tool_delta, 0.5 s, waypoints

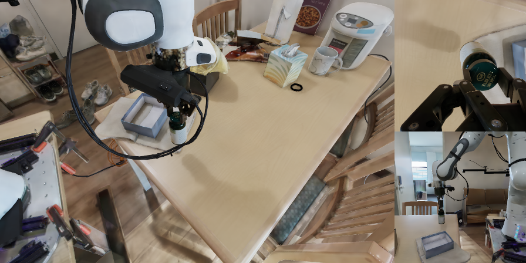R -58 399 375, -3 100 -1, -85 -2 52, 40. Camera 581, 0 78 62, 100 0 0

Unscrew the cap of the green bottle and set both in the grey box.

R477653494502497509460
